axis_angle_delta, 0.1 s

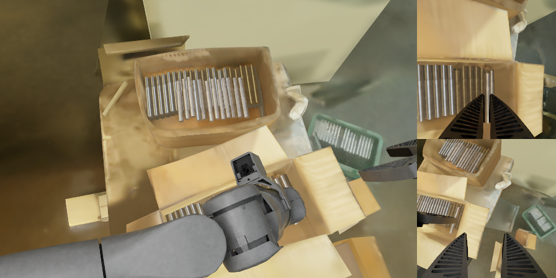R 498 -355 922, 14 28 -95, 50 -85 -17, 71. L 460 -204 799, 17 -40 -90, 25 -87 44, 10. Base. Camera 374 -15 1508, 31 -6 -95, -10 -99 3

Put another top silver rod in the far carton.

right position: 0.0 0.0 0.0; rotation: -0.11 -0.55 0.83 0.1; gripper: 7.2
left position: -0.8 1.3 4.2; rotation: 0.81 -0.52 -0.26 2.6; gripper: 0.4
